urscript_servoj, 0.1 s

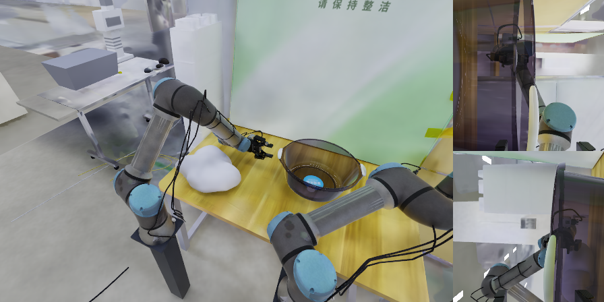R joints 43 -18 35 -2 -51 78, 597 -507 154, -5 98 19, 3 19 -98, 60. L joints 71 -50 100 -86 -193 -124, 554 -23 153, -15 -98 13, 2 13 99, 60. Camera -330 -189 886, 69 33 -64, 43 -90 -1
servoj([0.7483, -0.3161, 0.6060, -0.0385, -0.8900, 1.3696]) # right
rq_move(81) # right
servoj([1.2305, -0.8680, 1.7511, -1.4956, -3.3697, -2.1692]) # left
rq_move(80) # left

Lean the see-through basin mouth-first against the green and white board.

servoj([0.7418, -0.3204, 0.6331, -0.0345, -0.8661, 1.3951]) # right
rq_move(80) # right
servoj([1.2305, -0.8673, 1.7511, -1.4954, -3.3705, -2.1667]) # left
rq_move(79) # left
